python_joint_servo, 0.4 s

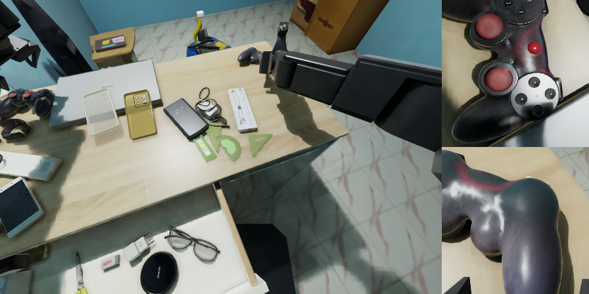R joints -66 21 84 -66 -80 -49 18, 796 -163 48, 84 -8 -54, -7 -100 4, 57. L joints 76 -49 -73 50 87 79 -57, 627 598 116, 7 41 -91, 98 -18 0, 98. Torso joints 120. Base. Camera 220 26 423, 50 0 -87, 1 -100 0
right.servo_j([-1.145, 0.361, 1.460, -1.151, -1.396, -0.862, 0.307])
right.gripper.move(0.057)
left.servo_j([1.320, -0.850, -1.277, 0.869, 1.525, 1.387, -0.989])
left.gripper.move(0.098)
torso.move(0.120)
base.move(0.000, 0.000, 0.000)

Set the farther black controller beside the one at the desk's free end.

right.servo_j([-1.175, 0.418, 1.465, -1.326, -1.392, -0.965, 0.354])
right.gripper.move(0.058)
left.servo_j([1.319, -0.850, -1.277, 0.869, 1.525, 1.387, -0.989])
left.gripper.move(0.100)
